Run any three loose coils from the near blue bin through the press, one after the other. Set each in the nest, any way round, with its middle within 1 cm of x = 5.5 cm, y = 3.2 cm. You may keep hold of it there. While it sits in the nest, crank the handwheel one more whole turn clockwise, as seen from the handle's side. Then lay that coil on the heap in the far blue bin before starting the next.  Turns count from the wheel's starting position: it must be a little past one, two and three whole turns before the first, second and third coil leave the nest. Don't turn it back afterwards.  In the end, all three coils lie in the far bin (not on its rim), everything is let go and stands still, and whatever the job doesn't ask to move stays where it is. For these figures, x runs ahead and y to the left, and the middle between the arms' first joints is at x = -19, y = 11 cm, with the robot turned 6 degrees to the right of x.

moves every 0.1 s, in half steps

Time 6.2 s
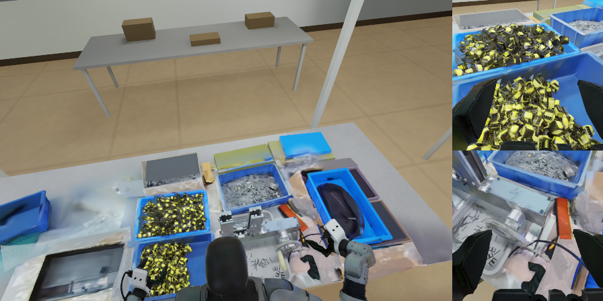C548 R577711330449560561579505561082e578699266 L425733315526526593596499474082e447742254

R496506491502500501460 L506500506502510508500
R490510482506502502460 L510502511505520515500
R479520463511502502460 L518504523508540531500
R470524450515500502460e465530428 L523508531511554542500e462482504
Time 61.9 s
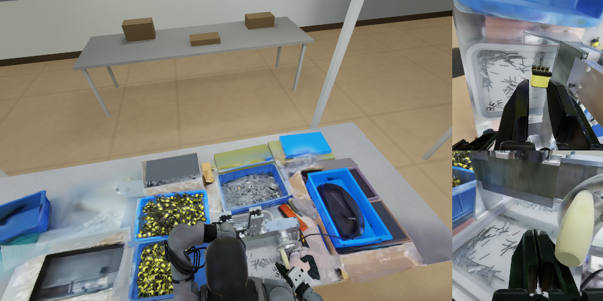C548 R543746314440520577579499561000e553717241 L497731321494597521478478595016e463669314

L587474541513510501500
L566470556524506503500
L537470576536500504500
L520472584542498505500
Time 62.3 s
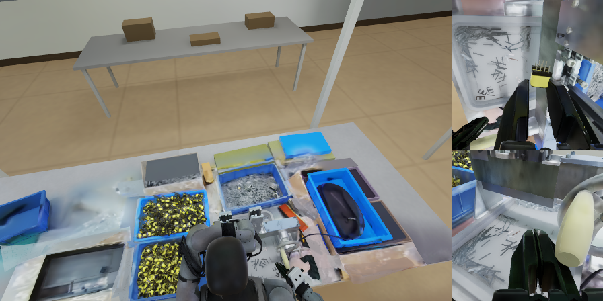C548 R543746314440520577579499561000e553717241 L508727329493594534484465592016e475670313

L506484587546496506500
L500494583545498507500
L495512568535496505500
L493524552526498504500
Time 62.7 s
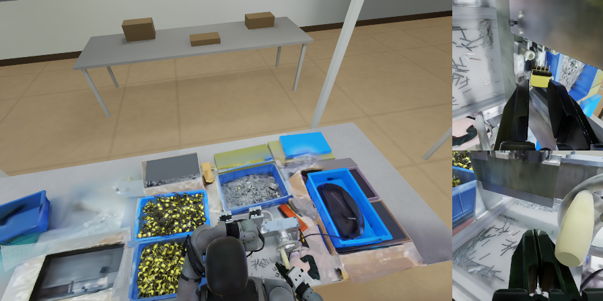C548 R543746314440520577579499561000e553717241 L509727341490584554485445582016e478673314

L493530533515498502500
L493532522509498501500
L495528516506498502500
L496524514
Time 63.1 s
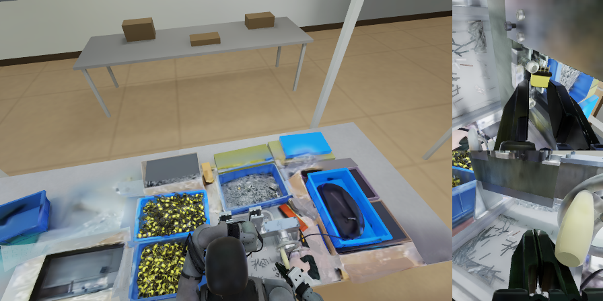C548 R543746314440520577579499561000e553717241 L509733343489582557486442580016e478676316

L494514513
L494508513
L492508512
L492508512
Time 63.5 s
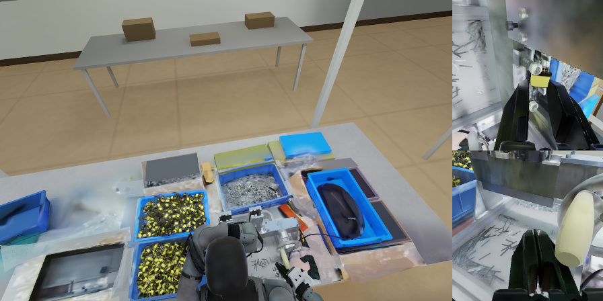C548 R543746314440520577579499561000e553717241 L509733344489581557486442580016e479677317

L492506512
L494506510
L494506510
L494506510
L495506511
L494506510
L494506510
L494506510
L494506510
L494506510
L495506511
L494504510
L494500510
L495496508
L495490508
L495488508
L497486508
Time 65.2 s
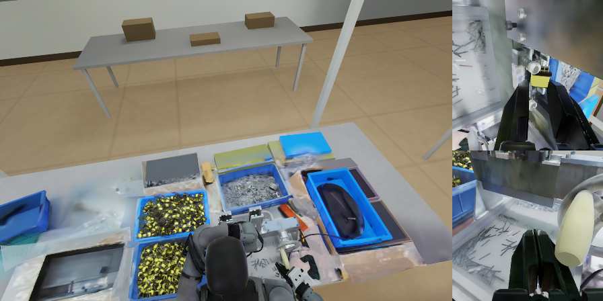C548 R543746314440520577579499561000e553717241 L509733344489581557486442580016e479676316

L497492508
L497498508
L497506508
L496512510
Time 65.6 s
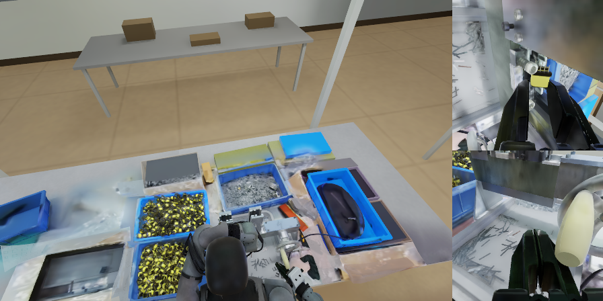C548 R543746314440520577579499561000e553717241 L509732344488581558487441580016e479676316

L497512508
L497514508e500500500
L497512508
L497510508
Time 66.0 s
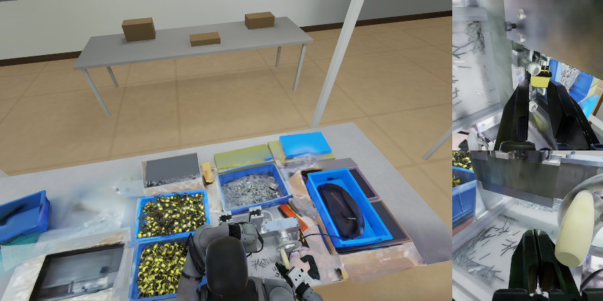C548 R543746314440520577579499561000e553717241 L509733344488581558487441580016e479676316

L497508508
L496506510
L497506508
L497506508
L496506510
L497506508
L497506508
L496506510
L497506508
L497506508
L496506510
R511474502 L497506508
R523448505 L497506508
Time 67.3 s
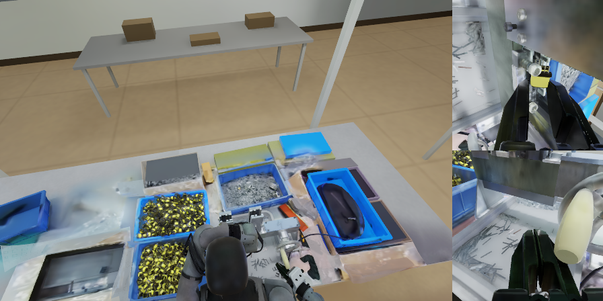C548 R544745313440523576578501562000e554715241 L509733344488581558487441580016e479676316

R542434512 L496506510
R557428522511504502500 L497506508
R567446521511502502500 L497506508
R580468520506504502500 L496506510
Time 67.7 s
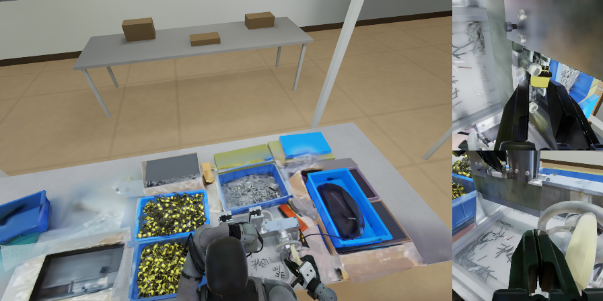C548 R552736315437521575577500564000e560710242 L509733344488581558487441580016e479676316

R588500518503508499500 L497506508
R590516519503508499500 L497506508
R573544508 L496506510
R567558507498506499500 L497506508
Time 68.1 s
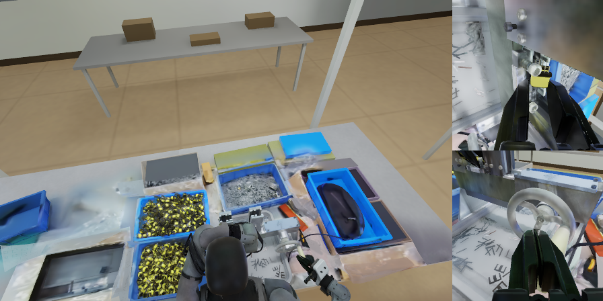C548 R565739319439518577578498562000e565716249 L509733344488581558487441580016e479676316

R542574501497504498500 L497506508
R524582496494504498500 L496506510
R499584490494502498500 L497506508
R481584488494502498500 L497506508
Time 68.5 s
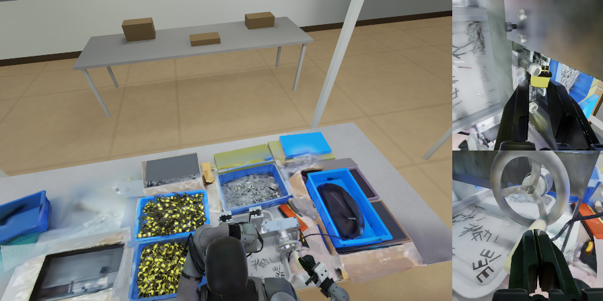C548 R568752319441518579580498560000e564724254 L509733344488581558487441580016e479676316

R459570486 L496506510
R441560484494498498500 L497506508
R425538483496496500500 L497506508
R417518485498494499500e473494468 L495506508
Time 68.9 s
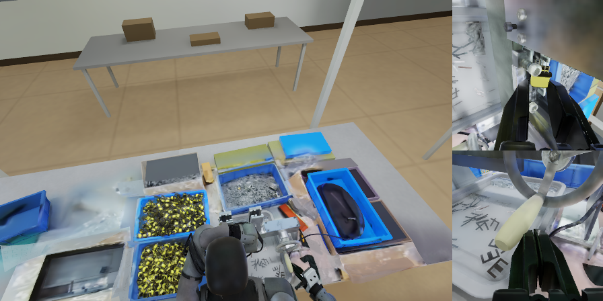C548 R560761317444520580582500557000e558728252 L509733344488581558487441580016e479676316

R414492486501490498500e477478462 L497506508
R415474489503490499500 L497506508
R423450494503492502500 L497506508
R434436496503492502500 L497506508
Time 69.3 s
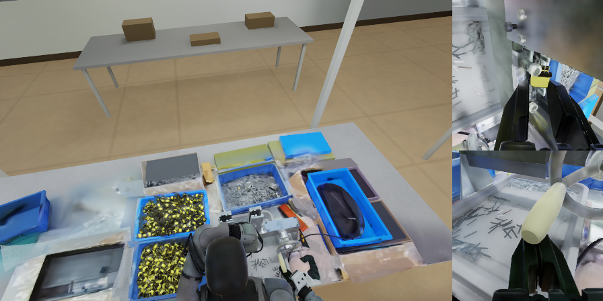C548 R548758313442523578581501559000e554722245 L509733344489581558487441580016e479676316

R459418505506496502500 L497506508
R473410509509496501500 L497506508
R486434510509496501500 L497506508
R488458511511496502500 L497506508
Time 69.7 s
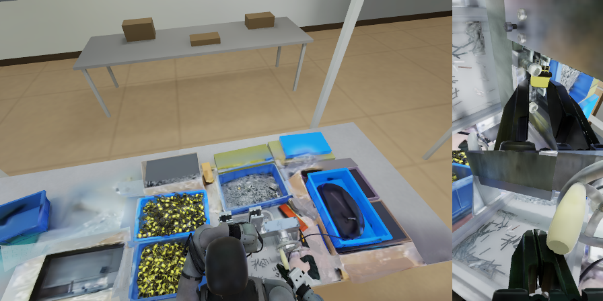C548 R544747313441523578580501560000e554714240 L509733344489581558487441580016e479676316

R494480510509496501500 L497506508
R500488507 L497506508
R500488507506500502500 L497506508
R500488507506500502500 L497506508
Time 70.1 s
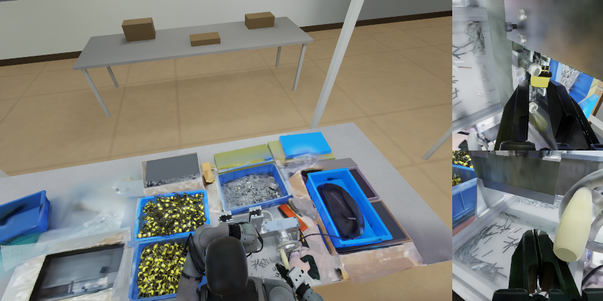C548 R544746313440523577579501561000e554714241 L509733344489581558487441580016e479676316

R500488507 L496506510
R501492506 L497506508
R500494504 L497506508
R501496503 L496506510
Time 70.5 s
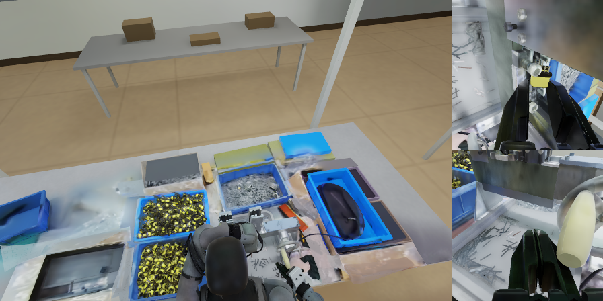C548 R544745314440521577579500561000e555714241 L509733344489581558487441580016e479676316

L497506508
L497506508
L496506510
L497506508
R499504497500500500504 L496496507
R499506494 L497486505
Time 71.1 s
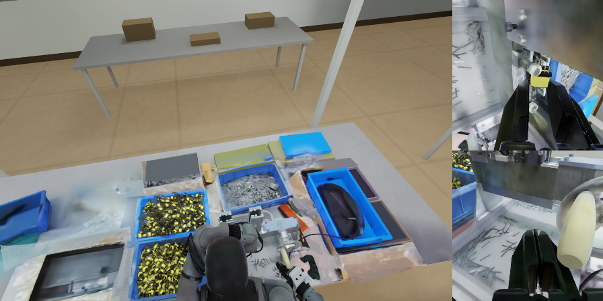C548 R544745314440520578579499561000e554714241 L509733344489581558487441580016e479675316

R500510481 L497466498499498497500
R502514468 L498448492498498499500
R506518449 L500454467484498495500
R506522438490500501500 L498472444467498496500
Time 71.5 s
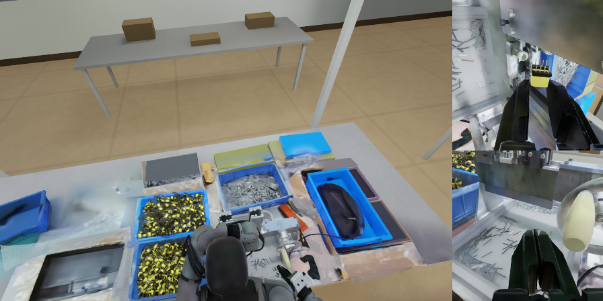C548 R545745310441518579579496561000e552714239 L509726340490583554486445582016e478671313

R509516434490500501530 L493494425455498493500
R512512436492500502530 L492506416452498490500
R522500447492500502519 L471516422459496490500
R531490458492500502500 L452522429465494492500
